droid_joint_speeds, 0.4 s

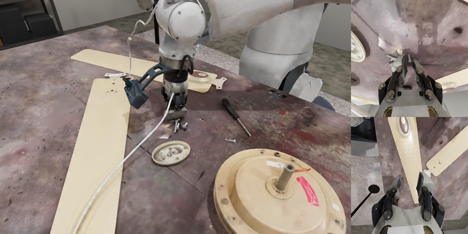R joints -105 63 83 -115 -34 -44 -20, 349 -253 201, 7 41 -91, 97 16 15, 41. L joints 13 -89 8 -50 -7 26 -66, 510 15 12, 9 -3 -100, -34 -94 0, 12. Camera 806 355 384, -51 -57 -65, -74 67 0

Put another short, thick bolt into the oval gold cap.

[0.00, 0.00, 0.00, 0.00, 0.00, 0.00, 0.00, 0.67, 0.00, 0.00, 0.00, 0.00, 0.00, 0.00, 0.00, 1.00]
